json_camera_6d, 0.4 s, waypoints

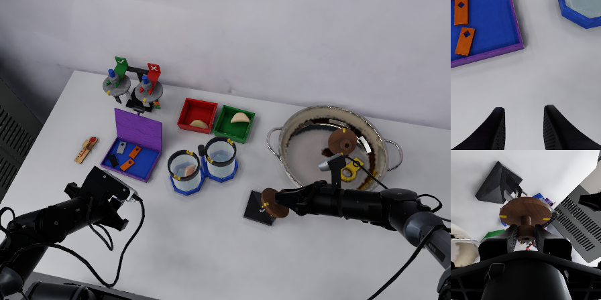R 130 101 723, -80 -3 60, -60 14 -79, 26. L -244 107 726, 21 -6 98, 84 53 -15, 24. Camera 796, 0 -48 -88
{"right": {"position": [0.130, 0.101, 0.723], "rotation": [0.059, 0.990, 0.126, -0.602, 0.136, -0.787], "gripper": 0.026}, "left": {"position": [-0.244, 0.107, 0.726], "rotation": [0.505, -0.848, -0.163, 0.837, 0.527, -0.149], "gripper": 0.024}}

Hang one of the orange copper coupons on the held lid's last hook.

{"right": {"position": [0.130, 0.101, 0.722], "rotation": [0.066, 0.990, 0.127, -0.596, 0.141, -0.791], "gripper": 0.000}, "left": {"position": [-0.287, 0.016, 0.786], "rotation": [0.375, -0.927, 0.001, 0.918, 0.371, -0.143], "gripper": 0.024}}
